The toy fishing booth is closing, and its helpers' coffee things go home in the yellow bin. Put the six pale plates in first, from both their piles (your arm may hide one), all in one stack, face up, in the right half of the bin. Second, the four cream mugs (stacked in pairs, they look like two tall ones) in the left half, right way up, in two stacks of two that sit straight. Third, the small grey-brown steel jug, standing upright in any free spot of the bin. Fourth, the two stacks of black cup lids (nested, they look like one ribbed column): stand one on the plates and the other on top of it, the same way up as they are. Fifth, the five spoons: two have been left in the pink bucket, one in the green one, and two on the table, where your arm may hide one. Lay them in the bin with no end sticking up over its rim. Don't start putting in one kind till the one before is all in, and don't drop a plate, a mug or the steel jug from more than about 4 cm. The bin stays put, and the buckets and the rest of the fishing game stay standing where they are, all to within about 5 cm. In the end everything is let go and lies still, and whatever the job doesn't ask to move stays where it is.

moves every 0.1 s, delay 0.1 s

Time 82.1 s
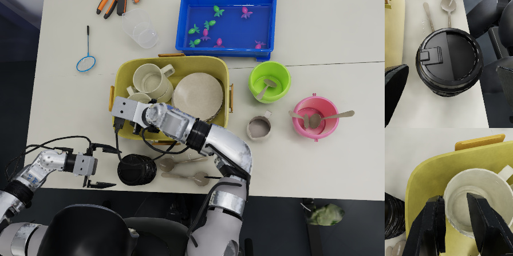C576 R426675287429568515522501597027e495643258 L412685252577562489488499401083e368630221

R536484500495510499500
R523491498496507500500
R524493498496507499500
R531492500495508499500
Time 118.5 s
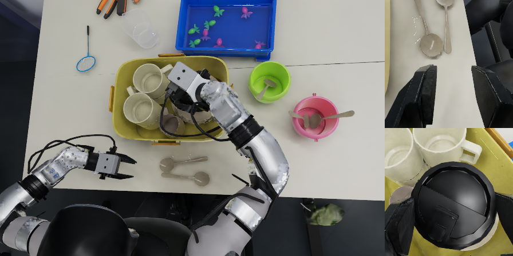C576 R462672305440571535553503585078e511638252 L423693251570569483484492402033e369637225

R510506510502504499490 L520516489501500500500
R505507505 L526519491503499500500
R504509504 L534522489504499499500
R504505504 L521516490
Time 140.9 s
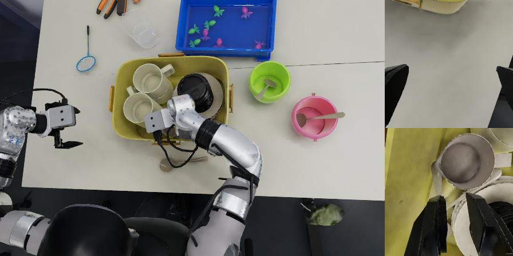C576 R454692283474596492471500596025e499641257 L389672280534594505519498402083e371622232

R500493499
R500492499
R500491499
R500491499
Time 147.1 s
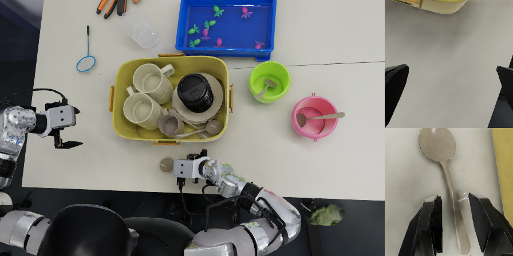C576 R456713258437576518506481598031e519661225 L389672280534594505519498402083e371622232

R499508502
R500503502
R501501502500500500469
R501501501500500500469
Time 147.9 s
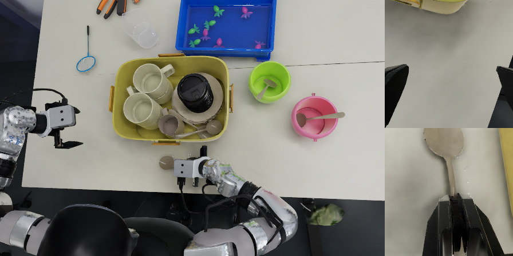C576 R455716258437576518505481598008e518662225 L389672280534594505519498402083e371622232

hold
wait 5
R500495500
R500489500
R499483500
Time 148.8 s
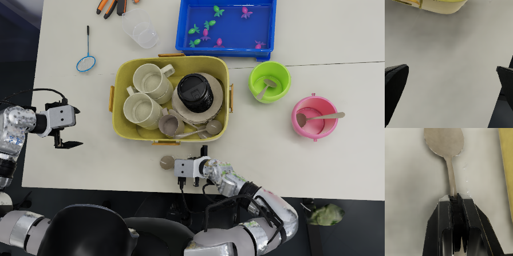C576 R456715259438576518505481598008e518662225 L389672280534594505519498402083e371622232

R497479501
R497485500
R497491500
R497496500
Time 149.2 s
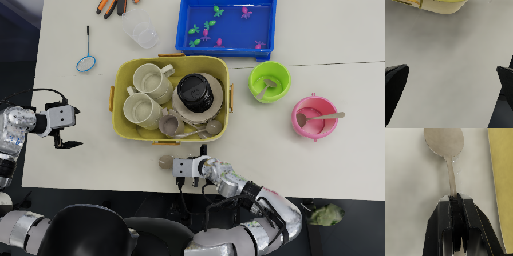C576 R456710259438576518505481598008e520660226 L389672280534594505519498402083e371622232

R498498501
R498498501
R498498500
R498498500
R499498500
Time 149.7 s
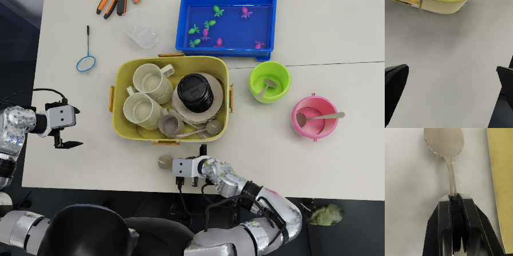C576 R456710259438576518505481598008e520660226 L389672280534594505519498402083e371622232

hold
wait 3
R499491494501498502493
R498481489501495504493
R498467484501491506493
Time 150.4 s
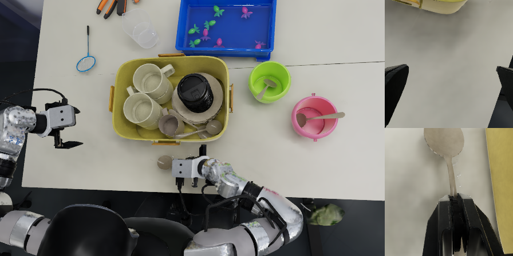C576 R456708258437575518504480598008e521658225 L389672280534594505519498402083e371622232

R497458482502488507493
R503449489501486503493
R507444496500485500493
R514445512499487494493
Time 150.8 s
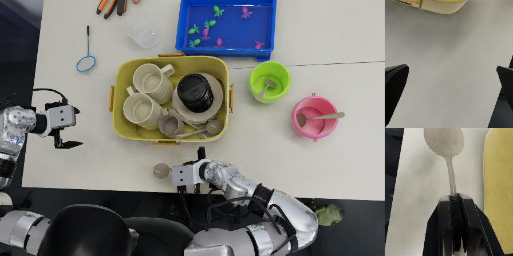C576 R458693254432572510491478597008e526650226 L389672280534594505519498402083e371622232

R519449521498489490493
R520453532501495489493
R522457537502500489493
R519462544506506491493
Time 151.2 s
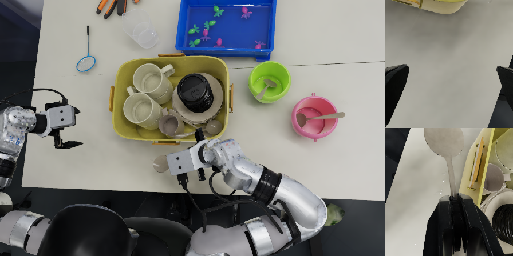C576 R463674262439580503475477594008e526638233 L389672280534594505519498402083e371622232

R517464551509511493493
R515486549508509491493
R515507545506506487493
R513516534504504488493
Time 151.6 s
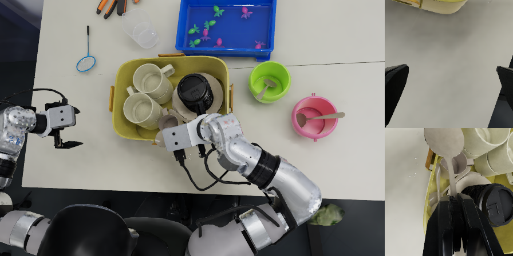C576 R467665277448585513477471593008e523633240 L389672280534594505519498402083e371622232

R513523526502500487493
R512530521500497486493
R509523516500497489493
R510525514499497489493
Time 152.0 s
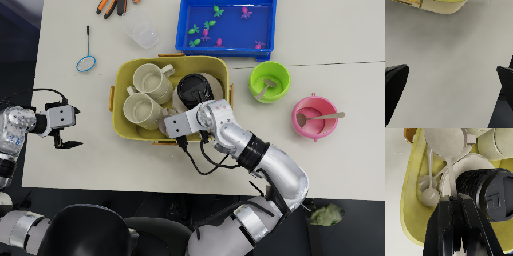C576 R469674284461591512470475592008e518635246 L389672280534594505519498402083e371622232

R509529514499495487493
R507521512500496490493
R508519511500497491493
R508520511499496491493
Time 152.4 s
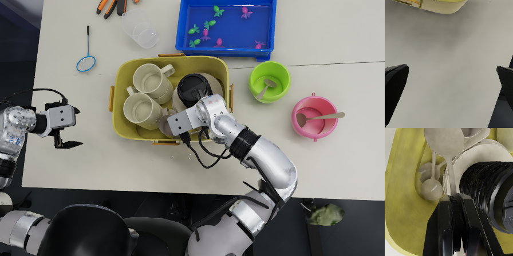C576 R471684287472596507461482591008e515638249 L389672280534594505519498402083e371622232

R506521510500497493493
R506517509501499496493
R504514507502501498493
R503514506
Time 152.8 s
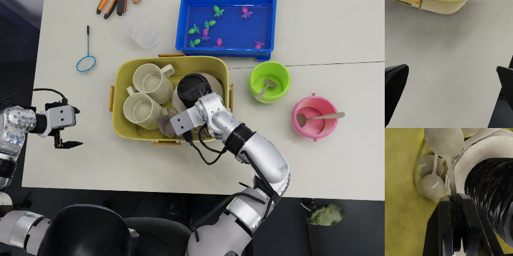C576 R472691288478597504457486589008e512640251 L389672280534594505519498402083e371622232

R503511506
R503508506
R503503505
R503500505
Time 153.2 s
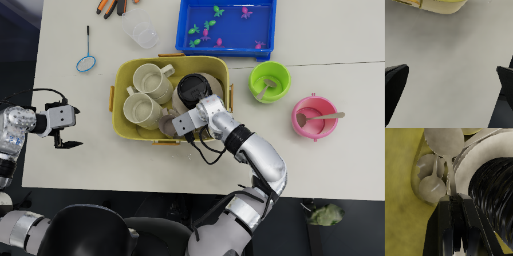C576 R472696288478597504457486589008e511642251 L389672280534594505519498402083e371622232

R502499505
R502498505
R502498505502501500519
R502498505502502500519
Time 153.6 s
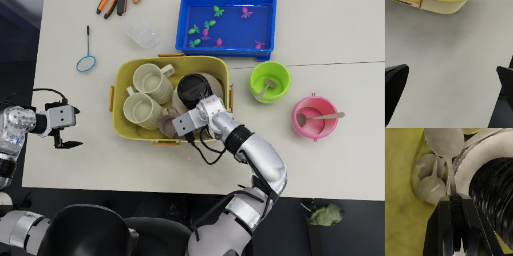C576 R472696288478597504457486589010e511643251 L389672280534594505519498402083e371622232

R502498504501501500513
R502498503
R501498502
R500498501
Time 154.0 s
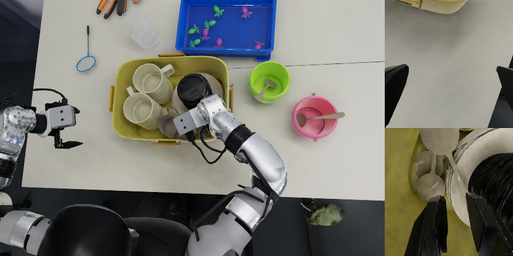C576 R473696289478598505457486589025e511643251 L389672280534594505519498402083e371622232

hold
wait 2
R500494500
R500488500
R500484499
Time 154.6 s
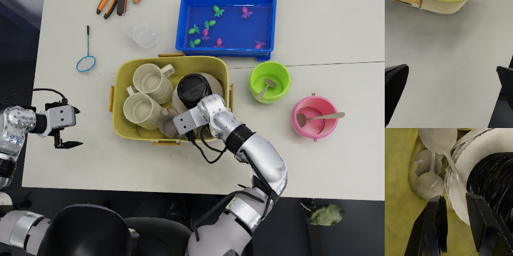C576 R473694289479598506457485589025e511642251 L389672280534594505519498402083e371622232

R500482499
R500481498
R500481498
R500488498
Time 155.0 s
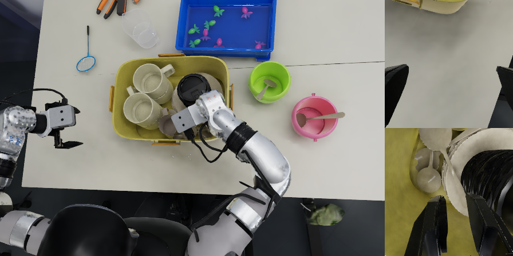C576 R474688290479598506457485589025e512639251 L389672280534594505519498402083e371622232

R499495498
hold
hold
hold
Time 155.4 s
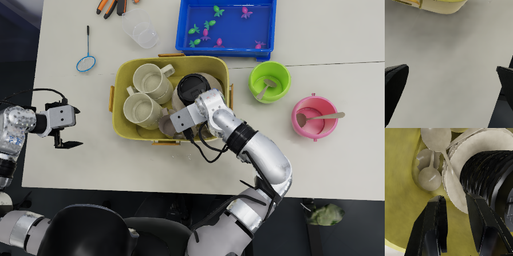C576 R474686289479598506457485589025e513638251 L389672280534594505519498402083e371622232

hold
R500484500500501501507
R500468501501501501507
R507459513504506505500
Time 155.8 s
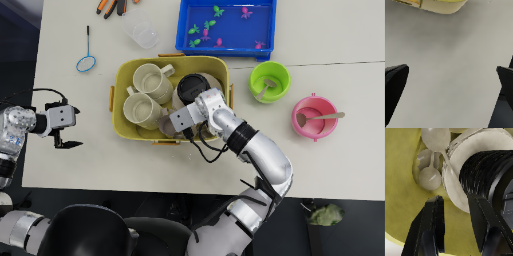C576 R474682290478597506457485589030e513636251 L389672280534594505519498402083e371622232

R514460523505511509500
R526476524504514506500
R533491521501514502500
R537501517499514499500
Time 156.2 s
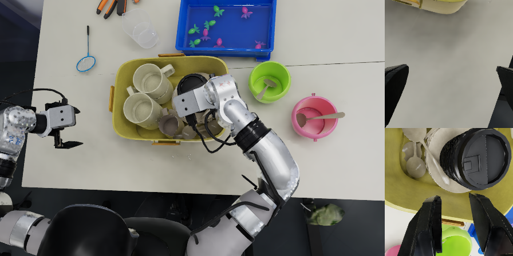C576 R480671297474595515470478593032e515632250 L389672280534594505519498402083e371622232

R526502511499510499500
R529505506500508496500e505494495
R535509503501507493500e508494493
R541512501500508491500
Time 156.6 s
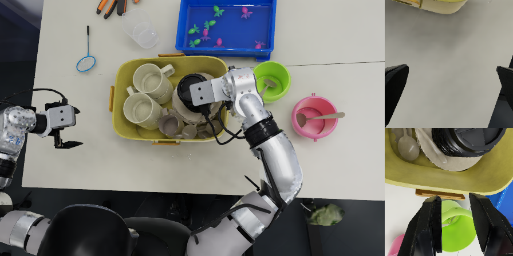C576 R490671300479596518481478596032e516631249 L389672280534594505519498402083e371622232

R529511500500506494500
R530513497500505493500
R536514495500505490500
R542515493501505488500
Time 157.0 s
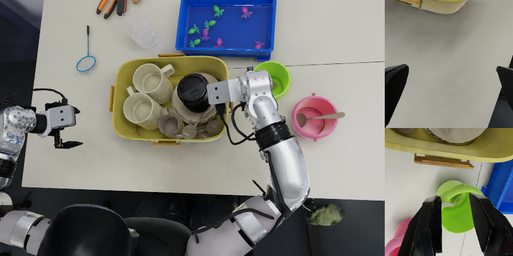C576 R502674300487597520487478597032e519629246 L389672280534594505519498402083e371622232

R531512495500504491500
R531513493500503491500
R534515491501503490500
R541517488501503487500
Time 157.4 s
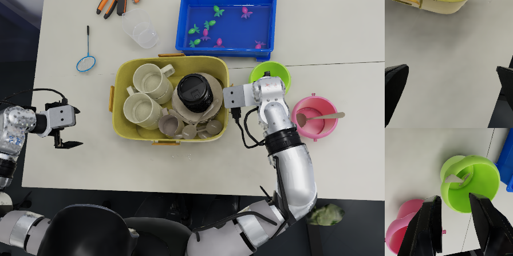C576 R513677299499597522490478597032e522629242 L389672280534594505519498402083e371622232

R529513491501502490500
R529513490500501490500
R534515487500502489500
R540517485501502487500
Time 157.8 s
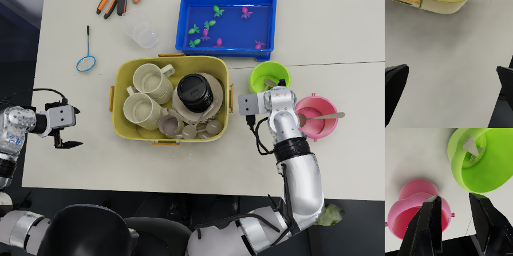C576 R524681295511596524489477597032e524630238 L389672280534594505519498402083e371622232

R529512489501501490500
R528512489500500490500
R531513488500501489500
R534514485500502488500
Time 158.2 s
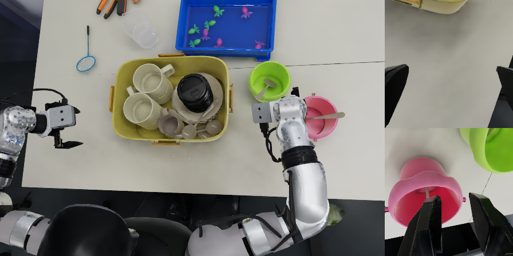C576 R534685292522594526487476596032e526630235 L389672280534594505519498402083e371622232

R525510489500501491500
R521508490500501493500
R520508490499501493500
R521508489499501493500
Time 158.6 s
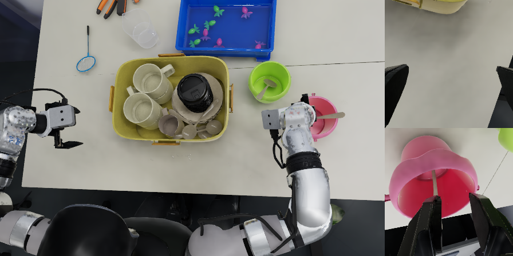C576 R541688289530591528486476596032e527630233 L389672280534594505519498402083e371622232

R518507491499501494500
R517506491499502495500
R516506491499502495500
R515506491499502495500
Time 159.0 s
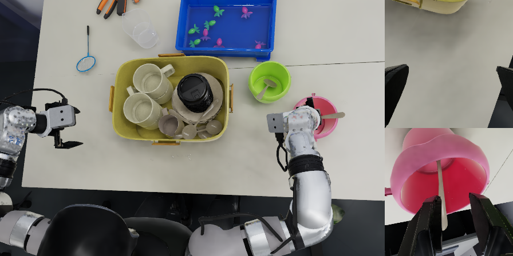C576 R545689288534590528485476596032e528630232 L389672280534594505519498402083e371622232

R515506491499501495500
R515505491499501495500
R513504492498501496500
R510504493498501497500
